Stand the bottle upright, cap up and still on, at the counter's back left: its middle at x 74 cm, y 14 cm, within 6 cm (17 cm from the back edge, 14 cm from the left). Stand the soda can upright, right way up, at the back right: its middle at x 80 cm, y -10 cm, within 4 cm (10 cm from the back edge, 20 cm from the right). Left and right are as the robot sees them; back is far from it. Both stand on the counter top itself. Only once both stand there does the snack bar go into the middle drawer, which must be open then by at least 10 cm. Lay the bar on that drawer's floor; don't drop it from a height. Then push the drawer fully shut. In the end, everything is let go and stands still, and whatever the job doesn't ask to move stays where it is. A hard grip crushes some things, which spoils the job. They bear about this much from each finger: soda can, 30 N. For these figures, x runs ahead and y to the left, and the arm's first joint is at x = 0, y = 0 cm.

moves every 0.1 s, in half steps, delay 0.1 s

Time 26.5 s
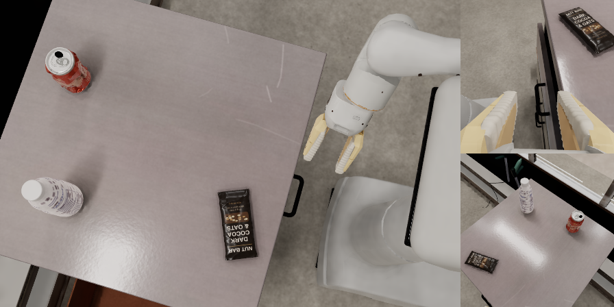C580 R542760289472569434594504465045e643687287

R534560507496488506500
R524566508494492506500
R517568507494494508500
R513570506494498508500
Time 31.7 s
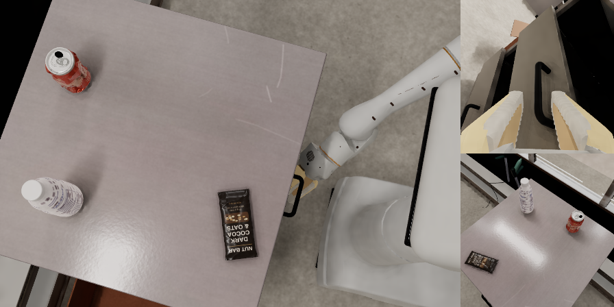C580 R532864282436535432561577482018e640779365

R497502497500500500483
R499504496500498500492
R517504490499498496492
R537504485497500491492
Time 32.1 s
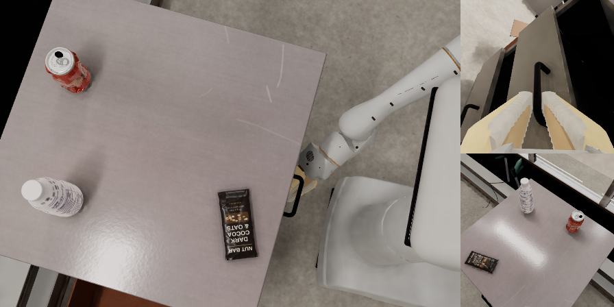C580 R532863281436535432562577481010e641778364

R562504478497500486492
R578504474496498482492
R582504473494496483492
R580504474494498483492
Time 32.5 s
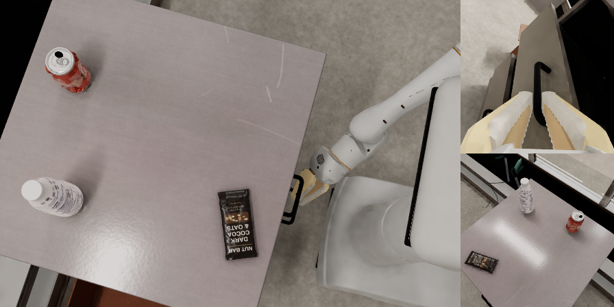C580 R543863278439539431569570479009e645772362

R580504474494498483492
R580504475496498482492
R580504475496498482492
R582504475496498482492
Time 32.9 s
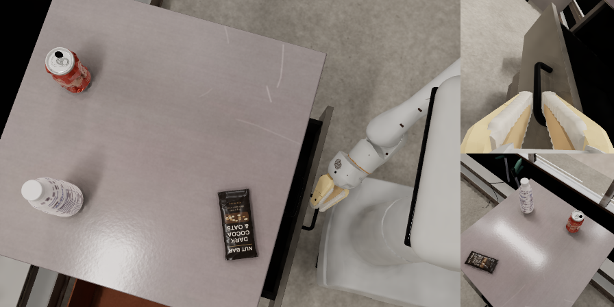C580 R555863274443543429575562478009e651766358

R579504476494500483492
R577504477494500483492
R562504482495500487492
R546504486499500490492
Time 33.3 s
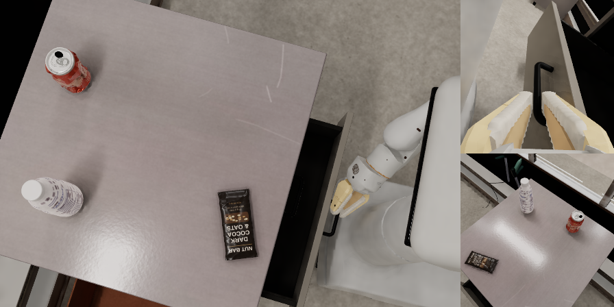C580 R568863270448546428581553476010e656759354

R527504492500500494492
R516502496
R512502498499500498524
R510502499499500498524
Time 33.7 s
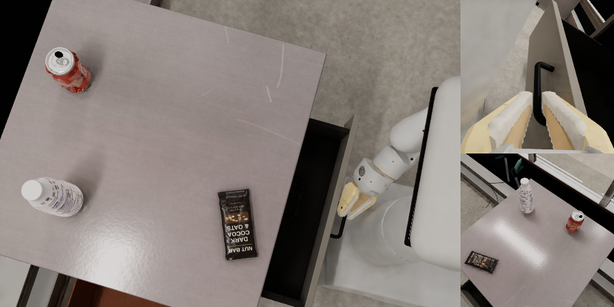C580 R572863269450547427583551476012e657757352

R515494512499500498517
R518486526
R518466551501502496500
R519448565501504491500
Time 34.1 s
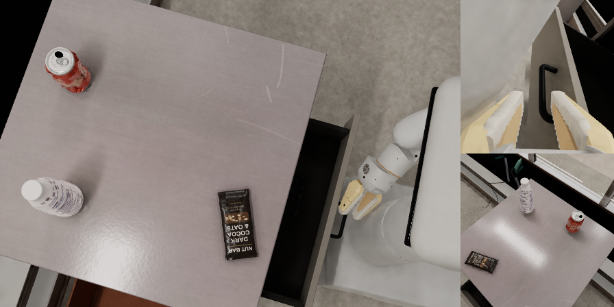C580 R576860272452546425584549476032e659749347

R493426570504506482500
R470408564503504473500
R460400559503500473505
R459398557503500471505
